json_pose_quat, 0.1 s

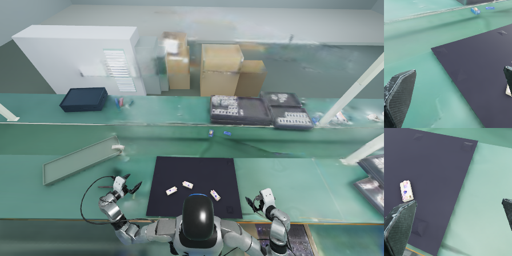R 162 -285 193, 75 32 -58, 35 -93 -5, 82. L 231 348 172, 82 -49 -29, -50 -87 5, 82. Camera -100 32 1033, 64 1 -77, 3 -100 1
{"right": {"position": [0.162, -0.285, 0.193], "rotation": [0.105, -0.876, -0.149, -0.446], "gripper": 0.082}, "left": {"position": [0.231, 0.348, 0.172], "rotation": [0.172, 0.780, -0.191, 0.571], "gripper": 0.082}}

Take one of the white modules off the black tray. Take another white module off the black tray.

{"right": {"position": [0.165, -0.280, 0.186], "rotation": [0.108, -0.876, -0.155, -0.444]}, "left": {"position": [0.234, 0.342, 0.169], "rotation": [0.173, 0.784, -0.200, 0.562]}}
